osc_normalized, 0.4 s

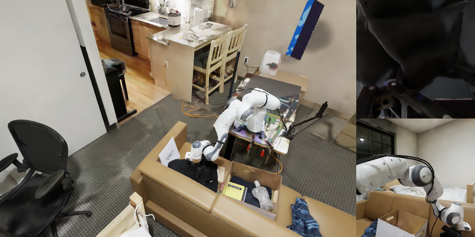R 591 -334 142, 0 1 -100, 50 87 0, 88. Camera 1578 46 1680, -65 -36 -66, -48 87 0

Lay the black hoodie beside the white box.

[0.003, -0.003, -0.074, 0.000, 0.000, 0.000, -1.00]
